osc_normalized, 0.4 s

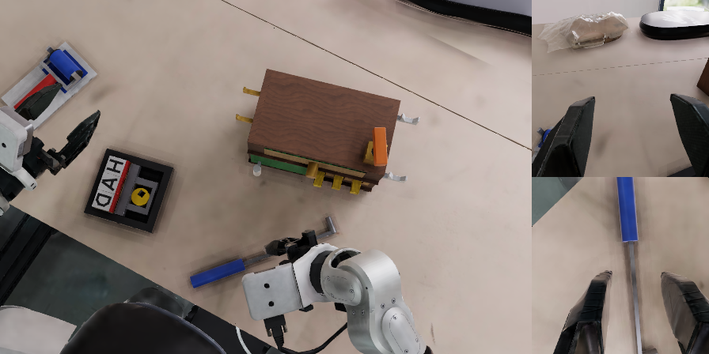R 186 -16 62, -16 52 -84, 69 67 29, 37. L 225 280 140, 97 -9 -20, -9 -100 1, 54. Camera 146 -27 832, 17 10 -98, 50 -87 0

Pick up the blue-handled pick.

[-0.150, 0.221, -0.007, -0.105, 0.164, 0.092, 0.11, 0.000, 0.000, 0.000, 0.000, 0.000, 0.000, -0.33]
